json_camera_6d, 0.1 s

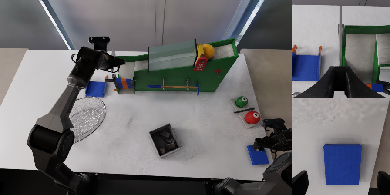R 525 215 760, 2 46 89, 100 -4 0, 90. L -162 -151 759, 4 -13 99, 100 2 -4, 14. Camera 875, -2 -46 -89
{"right": {"position": [0.525, 0.215, 0.760], "rotation": [-0.040, -0.885, 0.463, 0.999, -0.045, 0.001], "gripper": 0.090}, "left": {"position": [-0.162, -0.151, 0.759], "rotation": [0.010, -0.992, -0.128, 0.999, 0.015, -0.035], "gripper": 0.014}}

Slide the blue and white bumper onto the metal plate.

{"right": {"position": [0.524, 0.220, 0.772], "rotation": [-0.039, -0.886, 0.463, 0.999, -0.044, -0.001], "gripper": 0.090}, "left": {"position": [-0.162, -0.151, 0.759], "rotation": [0.010, -0.992, -0.129, 0.999, 0.015, -0.036], "gripper": 0.000}}
